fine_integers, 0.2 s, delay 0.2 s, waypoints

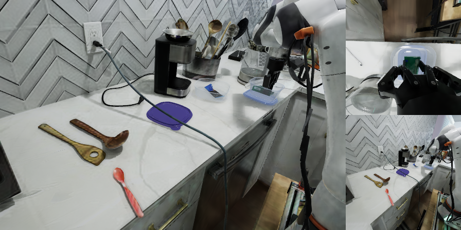R 314 -559 41, -2 2 -100, 13 99 2, 50. Camera 157 518 471, 46 -71 -53, -81 -58 7
31364,-55930,4075,-2053,-31098,-362,5020

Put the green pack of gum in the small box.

31324,-56086,3563,-1980,-31254,61,5888
